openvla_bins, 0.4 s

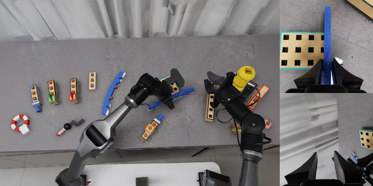R 255 -57 727, -37 -67 64, -11 72 69, 31. L 133 21 895, 44 24 87, 42 80 -43, 14. Camera 888, -2 -42 -91

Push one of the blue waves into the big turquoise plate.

128 128 128 128 128 128 81 128 128 128 128 128 128 0
